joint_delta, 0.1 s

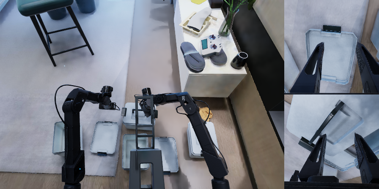R joints 62 106 -108 12 -52 71, 412 -10 214, 16 15 -97, -87 -45 -22, 42. L joints -27 83 -83 6 32 0, 450 245 215, 24 10 -97, -5 -99 -11, 42. Camera -119 7 1291, 53 0 -85, -3 -100 -2

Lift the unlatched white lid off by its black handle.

R486471597375572608501 L500500500500500500501
